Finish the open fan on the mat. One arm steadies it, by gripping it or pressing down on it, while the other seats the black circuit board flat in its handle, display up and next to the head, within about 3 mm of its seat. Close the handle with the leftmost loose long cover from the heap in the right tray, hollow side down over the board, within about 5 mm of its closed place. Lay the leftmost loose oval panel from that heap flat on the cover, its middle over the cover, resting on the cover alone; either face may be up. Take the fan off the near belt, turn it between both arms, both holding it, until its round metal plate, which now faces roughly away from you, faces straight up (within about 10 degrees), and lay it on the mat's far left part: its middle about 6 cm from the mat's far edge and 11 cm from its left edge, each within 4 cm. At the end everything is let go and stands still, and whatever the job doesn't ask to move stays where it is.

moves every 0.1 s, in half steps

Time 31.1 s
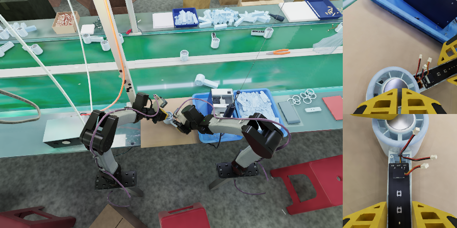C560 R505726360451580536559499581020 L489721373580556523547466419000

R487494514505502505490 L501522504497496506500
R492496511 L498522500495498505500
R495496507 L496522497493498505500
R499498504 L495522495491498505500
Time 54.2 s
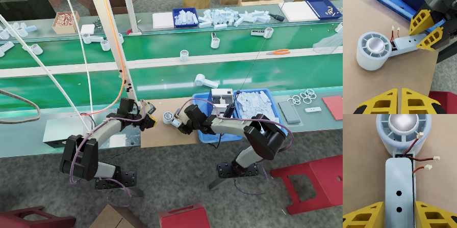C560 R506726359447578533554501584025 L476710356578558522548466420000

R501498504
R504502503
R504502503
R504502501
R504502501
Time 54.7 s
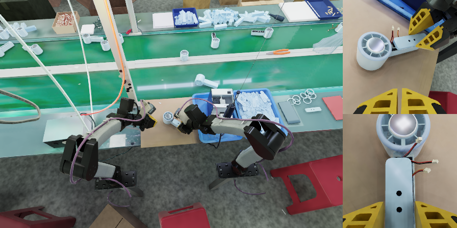C560 R506725360446577534554501584025 L476710356578558522548466420000

R502502500
hold
hold
hold
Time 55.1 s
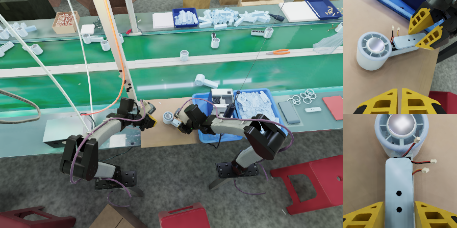C560 R506725360447577534555501584025 L476710356578558522548466420000

hold
R500506500
R499508504499500496490
R497510506
R497508508499502496490
R499510506499502494490
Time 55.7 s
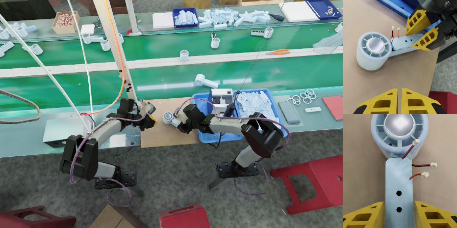C560 R505726361448578534555500583025 L476710356578558522548466420000

R499510506499502494490
R502510502
R505508497
R505506495
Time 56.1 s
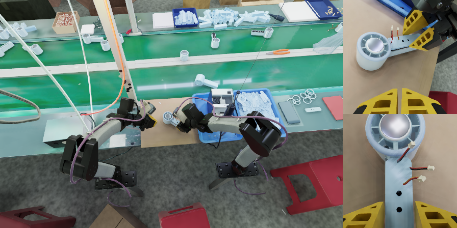C560 R505727362449579535556499583025 L476710356578558522548466420000

R505506495
R505506495
R505506495
R503506494
R503506494
R503506494
R505504497
R503504496
hold
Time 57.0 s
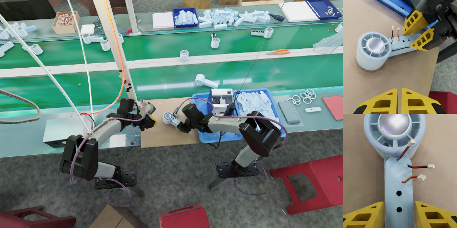C560 R506728362450580535556499583025 L476710356578558522548466420000

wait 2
R500500498500498500490
R499500496500496502490
R499500496
R499500496
R499500496
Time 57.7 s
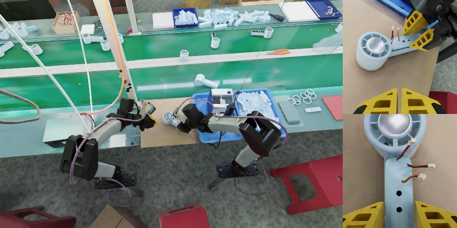C560 R506728362450580535556499583025 L476710356578558522548466420000

R499500496
R497500495
R497500495
R499500496
R499500496
R499500496
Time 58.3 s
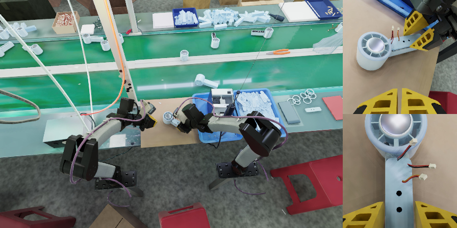C560 R506728362450580534555498583025 L476710356578558522548466420000

R499500496
hold
hold
hold
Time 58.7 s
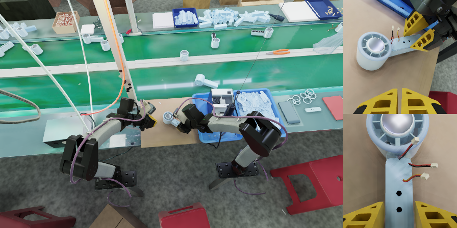C560 R505728361450580534555499584025 L476710356578558522548466420000

R500498500500500500514
R500498500500500500513
R500498500500500500510
hold
